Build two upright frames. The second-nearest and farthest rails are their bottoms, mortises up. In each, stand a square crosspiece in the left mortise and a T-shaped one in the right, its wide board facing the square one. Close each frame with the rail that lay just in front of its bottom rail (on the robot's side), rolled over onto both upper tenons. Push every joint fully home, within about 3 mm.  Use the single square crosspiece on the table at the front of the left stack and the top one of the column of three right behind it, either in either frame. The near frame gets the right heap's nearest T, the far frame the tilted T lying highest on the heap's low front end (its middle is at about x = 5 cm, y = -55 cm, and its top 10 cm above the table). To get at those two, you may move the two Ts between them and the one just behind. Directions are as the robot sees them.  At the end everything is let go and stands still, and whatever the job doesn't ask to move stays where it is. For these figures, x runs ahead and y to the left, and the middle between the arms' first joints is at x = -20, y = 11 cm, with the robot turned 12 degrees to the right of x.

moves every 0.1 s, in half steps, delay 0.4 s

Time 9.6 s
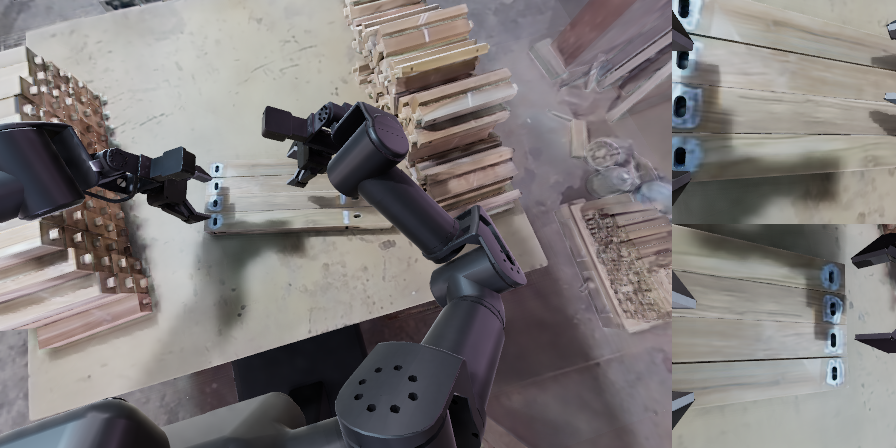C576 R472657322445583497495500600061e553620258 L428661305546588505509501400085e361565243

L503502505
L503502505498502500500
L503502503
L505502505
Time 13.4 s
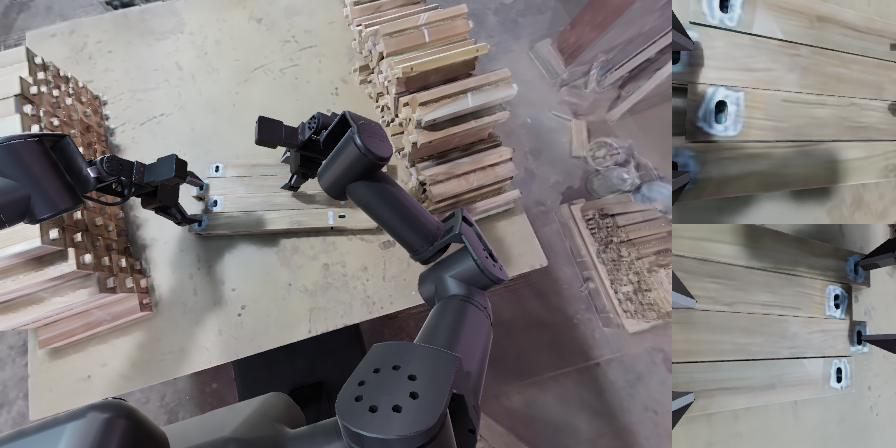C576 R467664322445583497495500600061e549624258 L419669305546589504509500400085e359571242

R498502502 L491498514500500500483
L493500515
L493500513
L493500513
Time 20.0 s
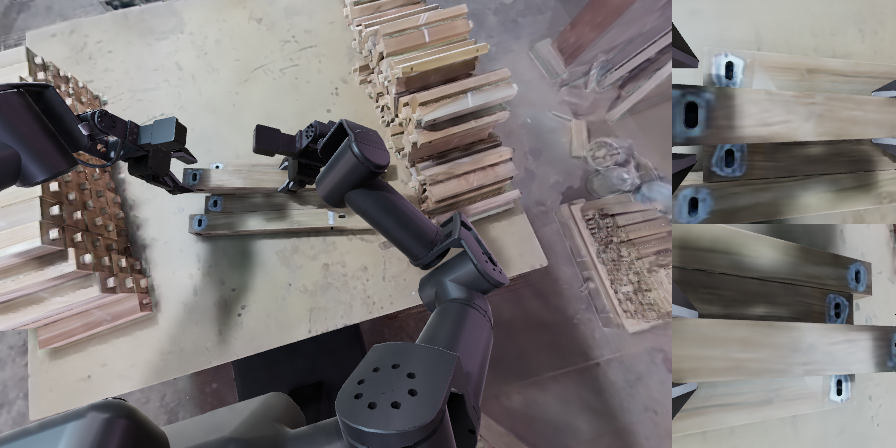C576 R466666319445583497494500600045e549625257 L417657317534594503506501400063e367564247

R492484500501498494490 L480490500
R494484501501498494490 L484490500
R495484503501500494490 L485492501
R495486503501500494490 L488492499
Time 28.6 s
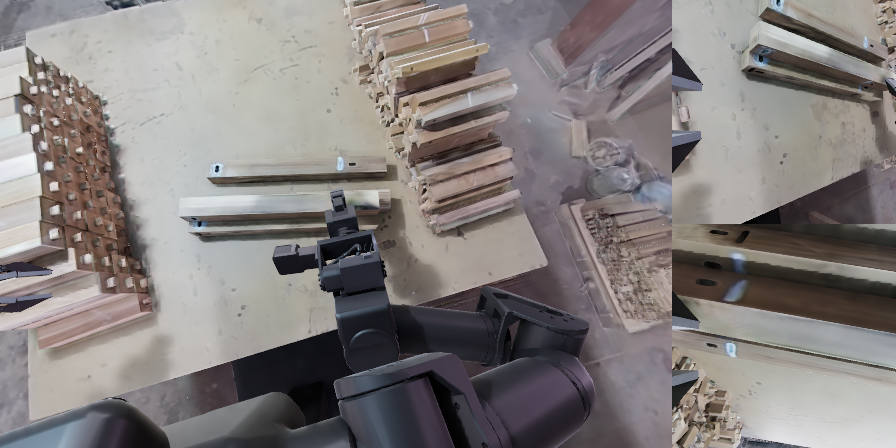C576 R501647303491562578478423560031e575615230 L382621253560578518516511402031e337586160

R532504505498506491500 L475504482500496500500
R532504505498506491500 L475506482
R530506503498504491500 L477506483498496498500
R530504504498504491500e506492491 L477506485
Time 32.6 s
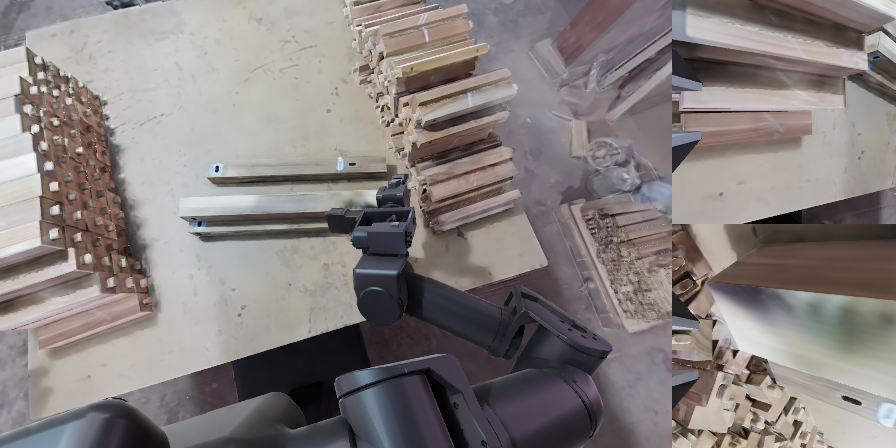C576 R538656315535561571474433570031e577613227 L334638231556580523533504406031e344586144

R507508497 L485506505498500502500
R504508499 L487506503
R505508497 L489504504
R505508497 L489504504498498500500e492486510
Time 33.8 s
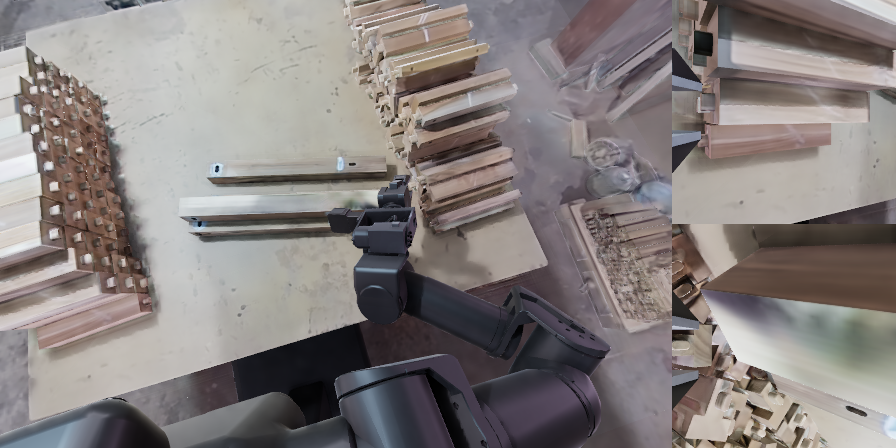C576 R539658315537561570474434571031e576614227 L326641232554581521534502406031e340583151

L496502501
L496502501
R500500502 L496502501
L496502501
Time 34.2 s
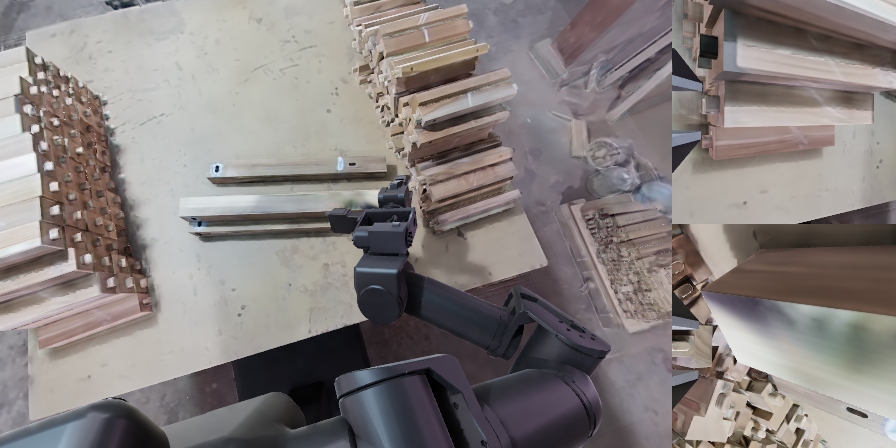C576 R540658315537561570474434571031e576613227 L325642233554582520534501406031e339582151

L495502503
L495502503
L495502503498498500500
L495500503
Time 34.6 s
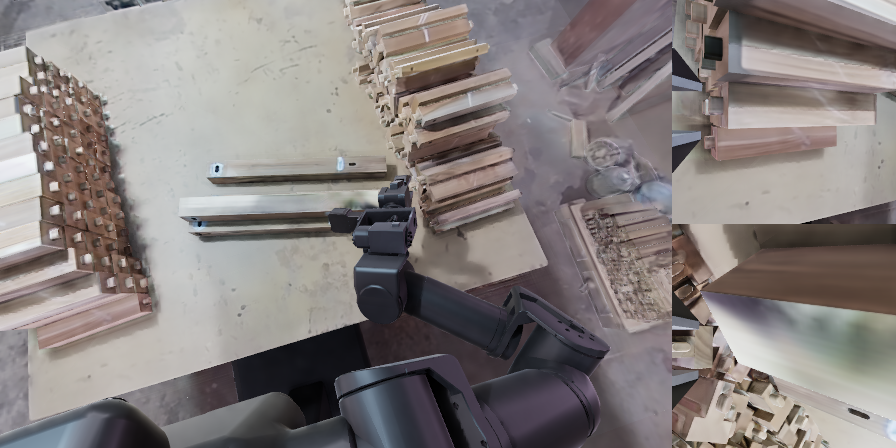C576 R540658315537561570475434571031e576614227 L325642233554582520534501406031e339582152

hold
hold
hold
hold
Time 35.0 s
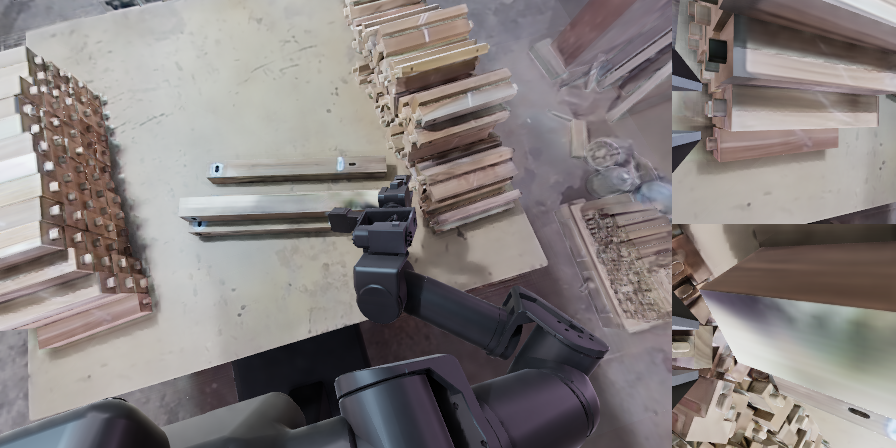C576 R540658315537561570475434571031e576614227 L324643233554582520534500406031e339582153

R510504508 L503510503
R519508514 L509518504
R525508516 L514524503
R526510514 L516524503
R525510516 L515524505
R523508515 L515522505
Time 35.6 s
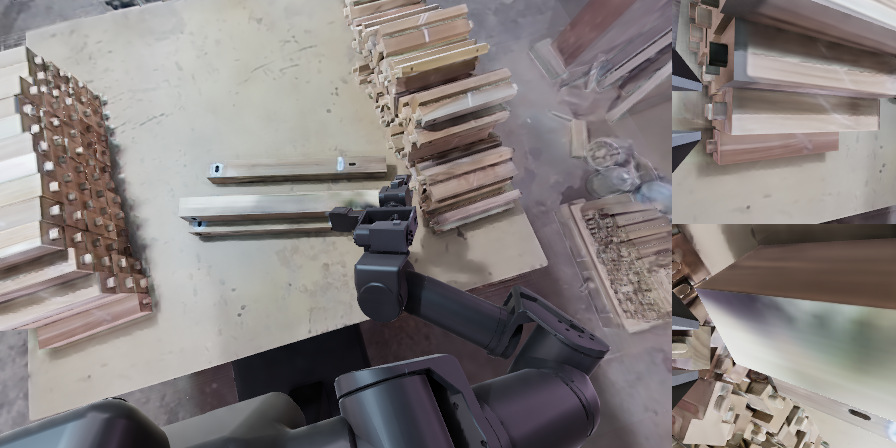C576 R541659317537561570475434571031e576613227 L324644234554582521535500406031e338582154

R524506511 L516522503
R525504509 L516522503
R525502508 L516522503
R525500508 L516522503
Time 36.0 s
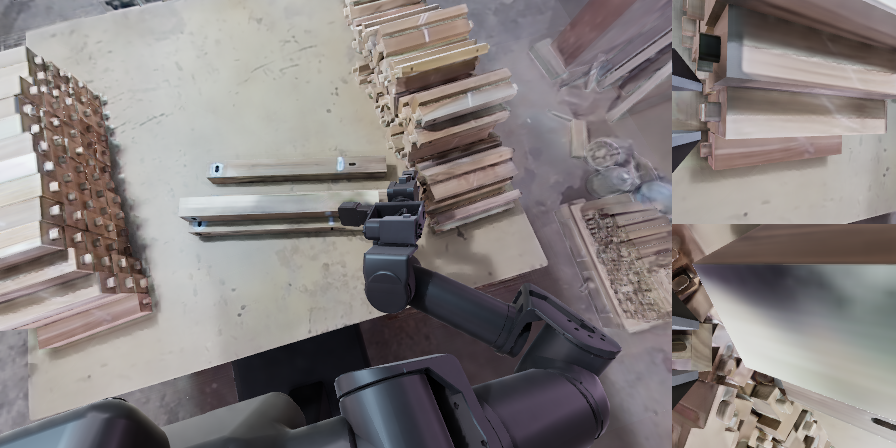C576 R545661320537561570475434571031e578611228 L326648235554582521535500406031e338582154

R525500506 L510514502500502500470
R525500506 L506506499500502500470
R525500506 L504502501500502500481
R525500508 L504502501500502500482
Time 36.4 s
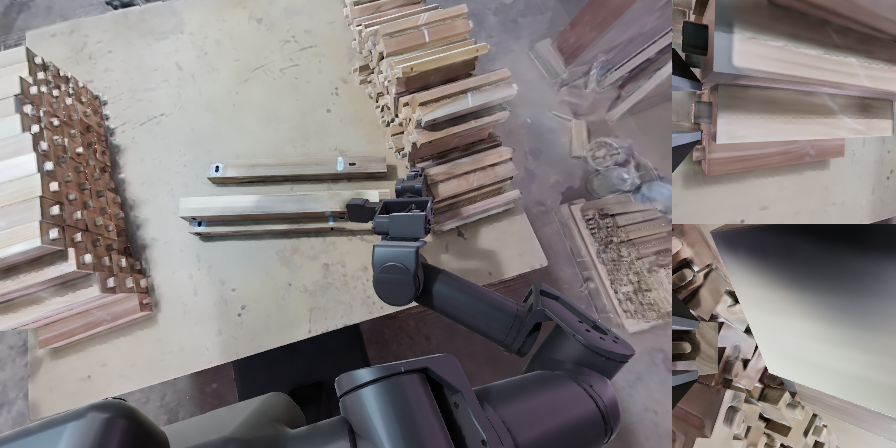C576 R550661322537561570475434571031e579608228 L328652236554582521536500407031e338582155

R518500504498500498470 L493502496500502500482
R508500500498500498470 L481502492
R502498500500500500480 L472502488
R502498500500500500480 L472502488
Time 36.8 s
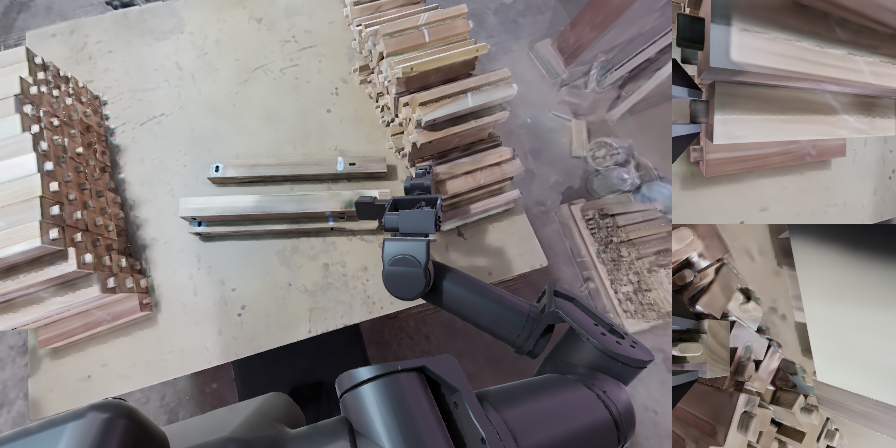C576 R554661324537561570475434571031e581605227 L329653236554582520535500406019e337582156

R502488500500500500480 L472502490
R502478500500500502490 L472502490
R502472502 L470502489
R501472504501500504490 L474500490
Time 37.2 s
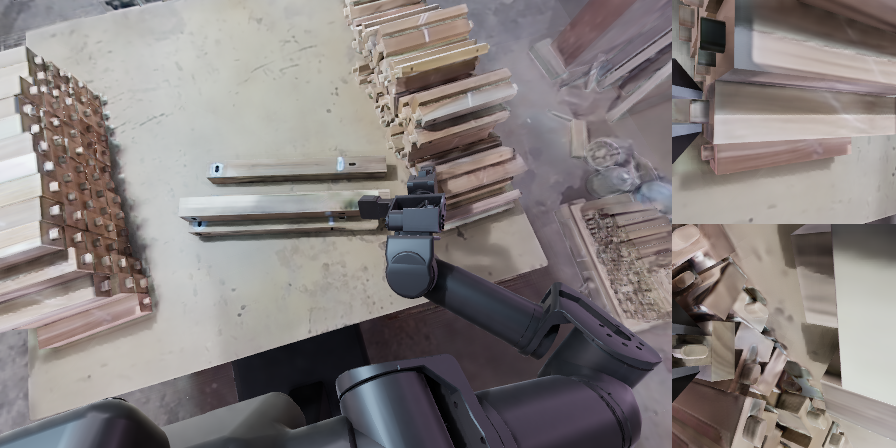C576 R555662324537561570475434571021e582604227 L326653235554582520534500406019e337582157

R500476502 L474500490
R499474504502498502490 L474502490
R500478502 L483502494500500500540
R499478504500498502490 L495500497500500500540
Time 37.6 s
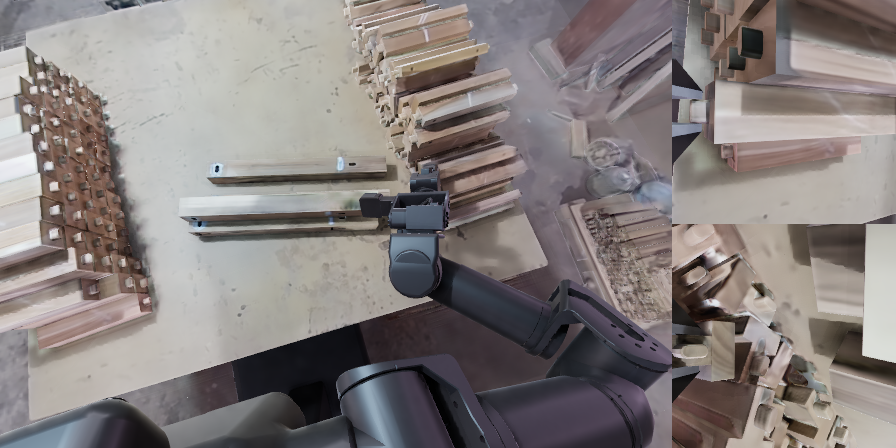C576 R556658323537563569476435572021e583601228 L320653233554582520534500406019e336581160

R498482502 L500500498500500500534
R498480502e502496492 L500500498500500500514
R498484502502500502490e502500490 L512500503501500496500
R500484502 L521500507502500492500
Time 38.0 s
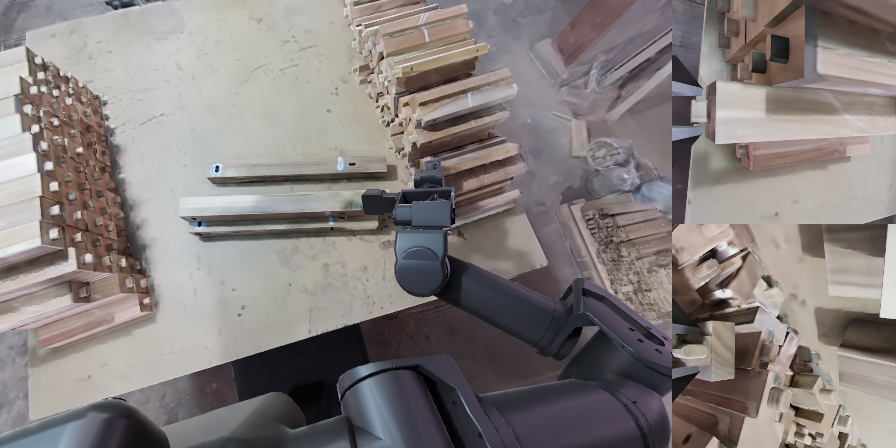C576 R556655324535564568478435572021e584598228 L316653231554582520534500406034e335581162

R500486502 L527502508504500491500
R500488502 L527504508504500491500
R498490502500498502490 L527502508503500488500
R498490502 L527502508503502488500
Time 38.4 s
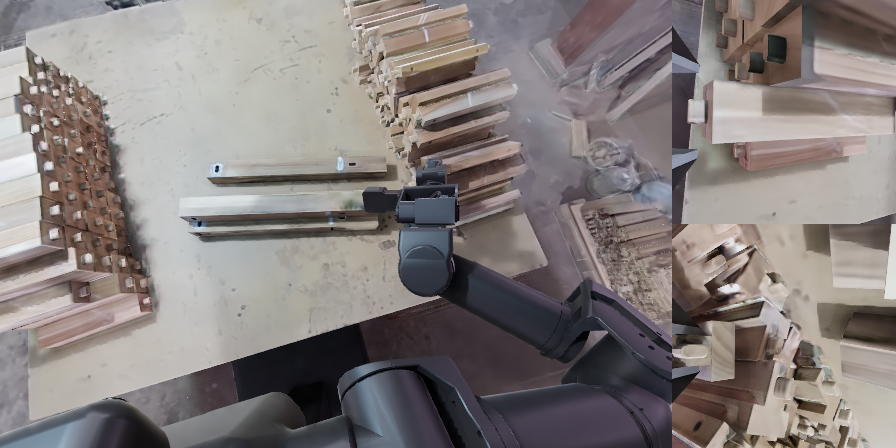C576 R556652324534565568479435573021e585597227 L317653232555581521534500406057e335581162

R500488502 L527502508504502491500
R498490502 L523502505504500491500
R498494502 L518502502501500494500
R498494502 L508504500498500498460
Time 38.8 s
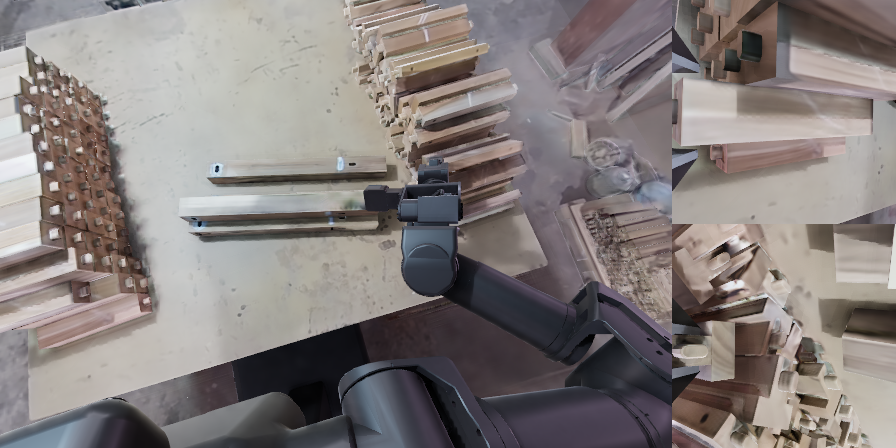C576 R556650324534565568479435573021e585596226 L322653234561576523535500406057e335581162

R500492502502500502490 L502500500500500500460
R498490502 L500500500500500500460
R498492502 L500500500500500500460
R498492502 L500494498502502500460
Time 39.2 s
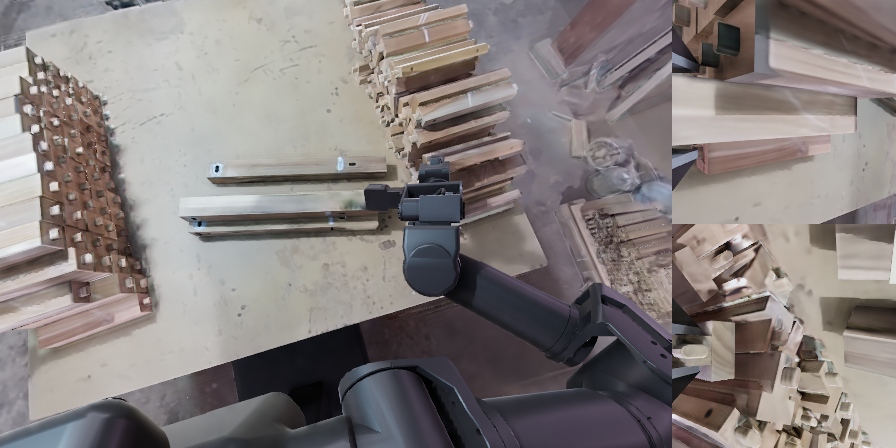C576 R556649324533565568479435573021e586595226 L326653235565572524535500406052e335581163

R500492502 L501488494504504501460
R500492502 L503484495504504501490
R498494502 L504480501506504501490
R498496502 L502480502506504501490
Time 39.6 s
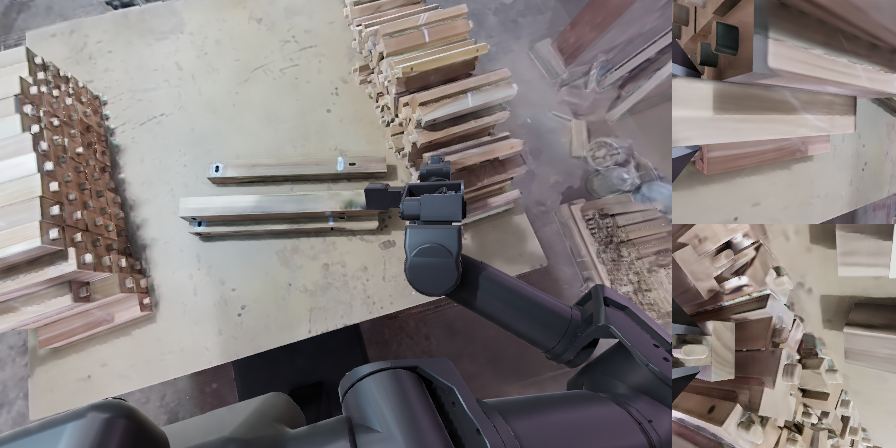C576 R556648324533566568480435573021e586595225 L326653235565572524534500406045e335581162

R498496502 L502482500
R498494502 L502484500
R500494502 L502486502504502501490
L502486502506502501490
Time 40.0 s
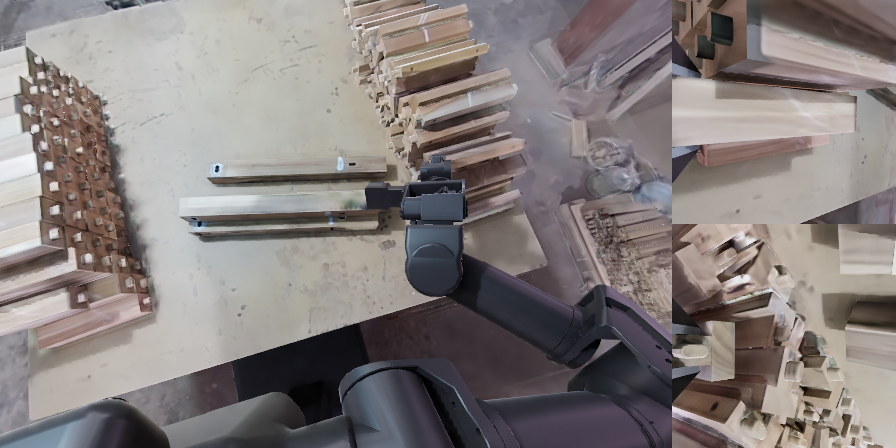C576 R556648324533566568480435573021e586595225 L327651233565572523532501405045e336581160

L502486502506502501490
L502488500
L502488502504504501490
L502488502
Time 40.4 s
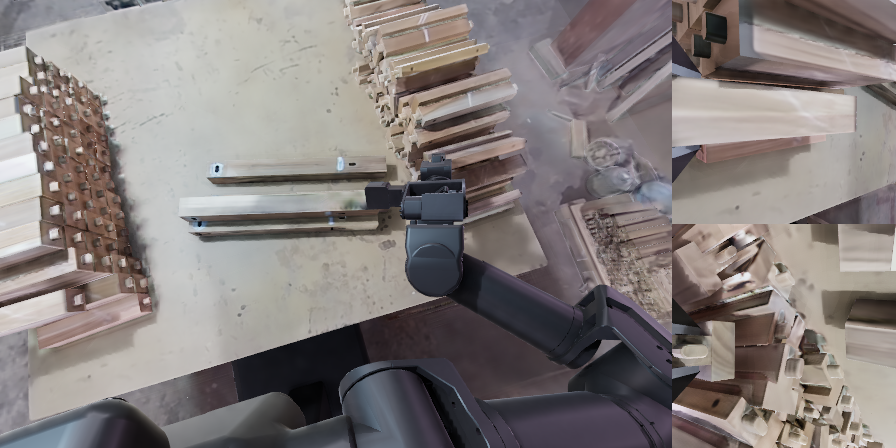C576 R556647324533565568480434573021e586595225 L327650232565572523531502405045e336582159

L501490504
L502490502
L500492502
L500490502504502501490
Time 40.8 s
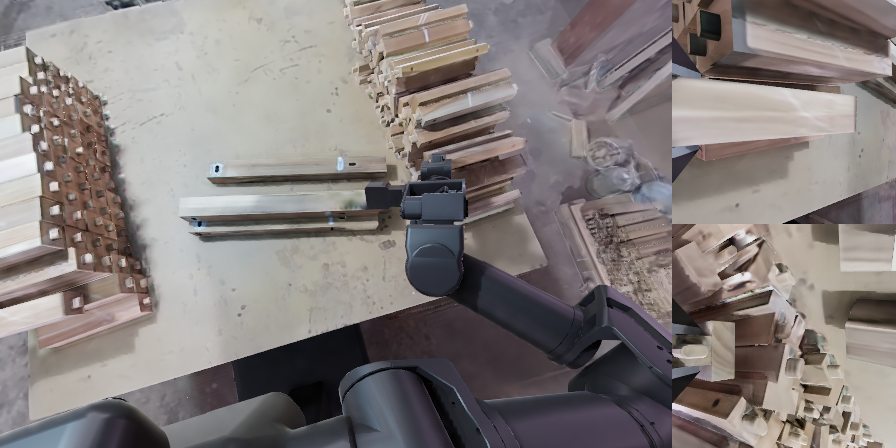C576 R556647324533565568480434573021e586595225 L327648232565572523529504405045e337582157

L500490502
L500490502
L502490502
L502490502
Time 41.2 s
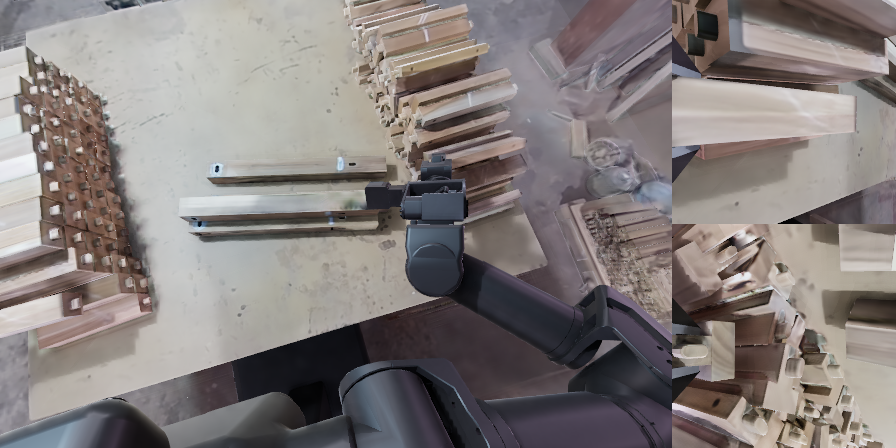C576 R556647324533565568480434573021e586595225 L327647232565572523529505404045e337582157

L502490502504502501490
L502490502
L502490502
L502492502
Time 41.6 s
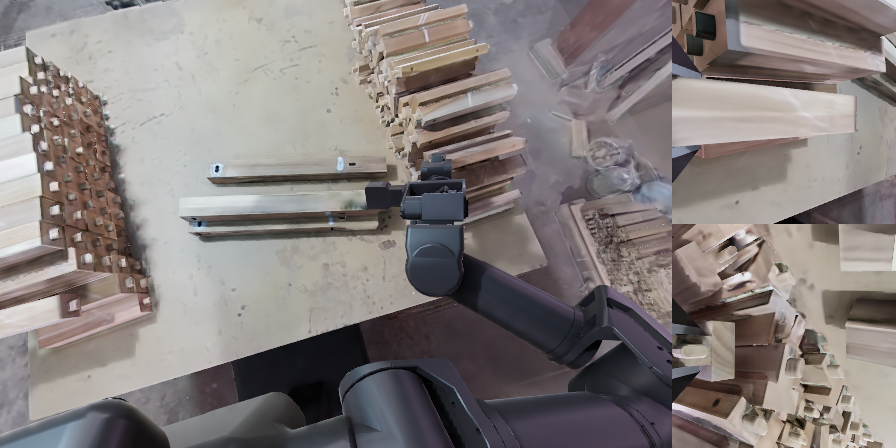C576 R556647324533565568480434573021e586595225 L327646231565572523528506404045e337582156

L499494504
L499496504
L499496504
L499496504
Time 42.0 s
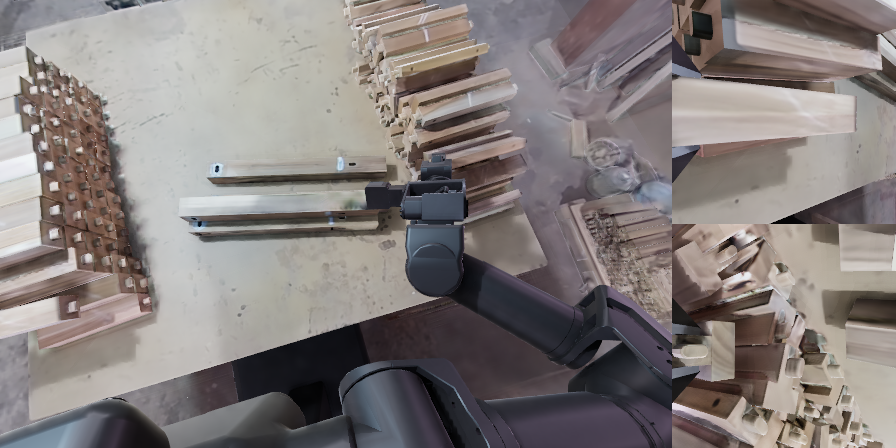C576 R556647324533565568480434573021e586595225 L328645231565572524528506404045e338582156

L500496502
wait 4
R492494498497500503490 L509492496511510505490
R486486497495500505490 L518486494520520511490
R484482497494500507490 L522486493522522513490
R484482497496500507490 L522484493524522513490
R485482495497502505490 L523484491524522513490
R485484495495502505490 L522484493524522513490
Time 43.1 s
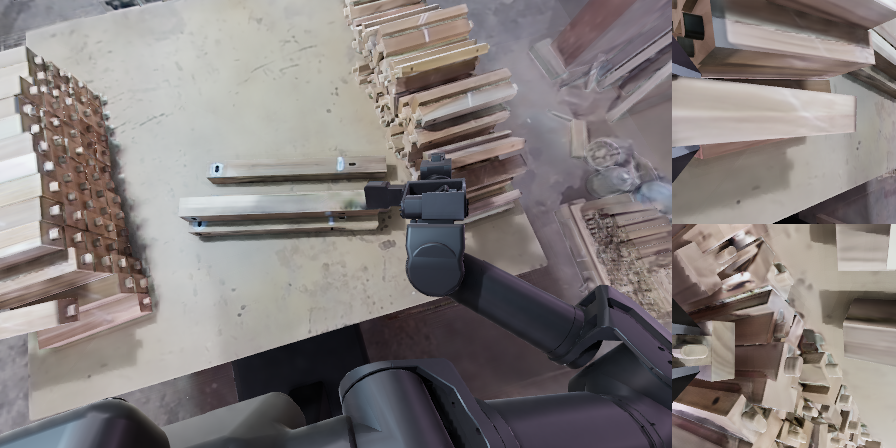C576 R555646324532566568481435573021e586595225 L329644231564573524522513403045e338583155

R482480498497500505490 L524482495522522513490
R482478498497500505490 L523482497522522513490
R482478498496500507490 L524482501522520511490
R482478500496500507490 L523484505519518508490
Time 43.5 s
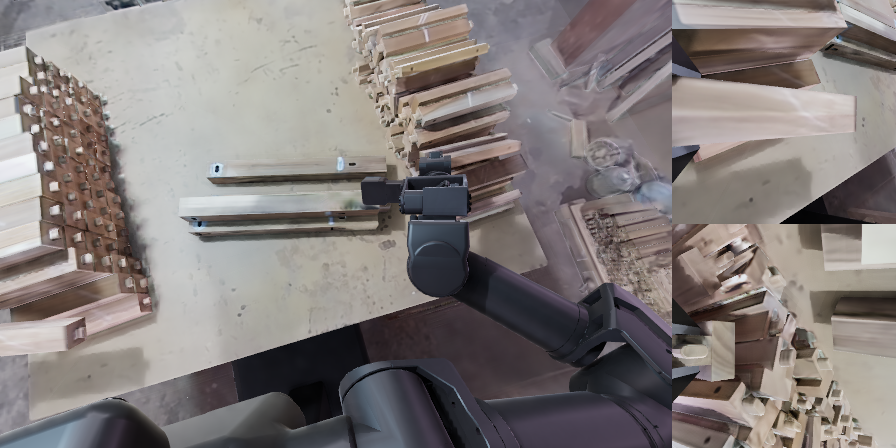C576 R552643322530570565484437576021e586594225 L333641229561575526504530405045e340584151

R476472497494500509490 L532478513522522511490
R471464494492500510490 L540472521526526512490
R474464498496500507490 L536474522523520509490
R480472500499500506490 L526482520515512505490
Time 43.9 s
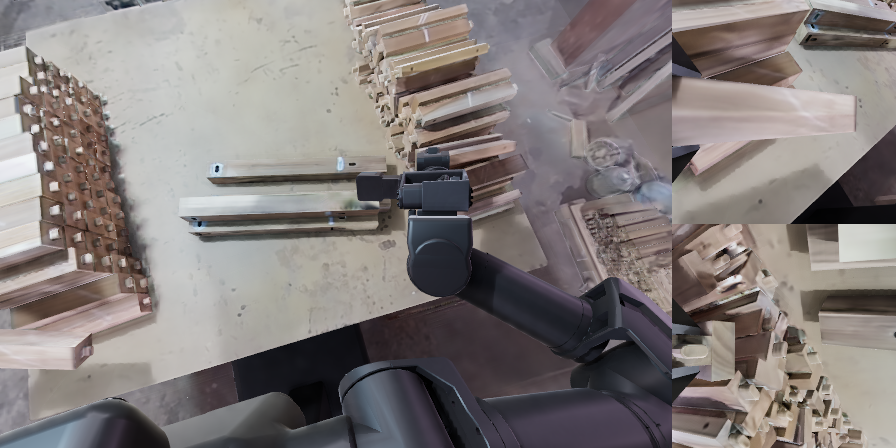C576 R549639321527573563487438578021e586593227 L338638228559576529487544411045e341586149

R482480498497500505490 L520484519512510503490
R484480499496500507490 L521486517510512502490
R482478498496500507490 L523490517507510504490
R482478498494500507490 L522490519507510504490
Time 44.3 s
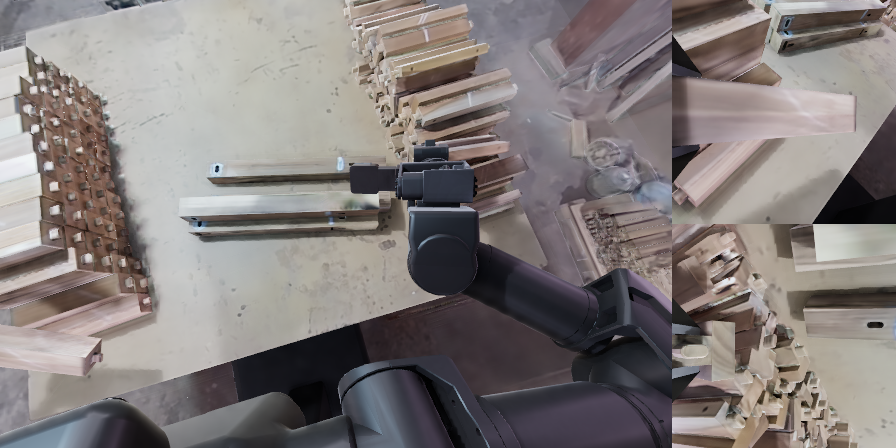C576 R544634320522577559491441580021e586592230 L344633231558575532471555422045e341587149

R482478498495500505490 L522488519510508502490
R484476499497500505490 L522488519510510502490
R482478498496500507490 L523490517508510502490
R482480498496500507490 L520490519508508502490
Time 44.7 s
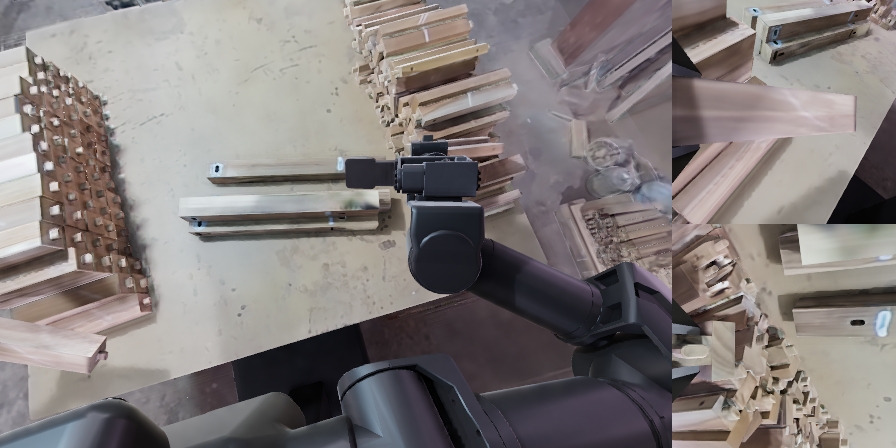C576 R541630319519580556494444582021e586590232 L348630235558574533464560428045e341587150

R482478498496500507490 L520490519506508501490
R482480498494500509490 L520490519506508501490
R482478500494500509490 L522490521506508501490
R484476500494500509490 L520490521506508501490
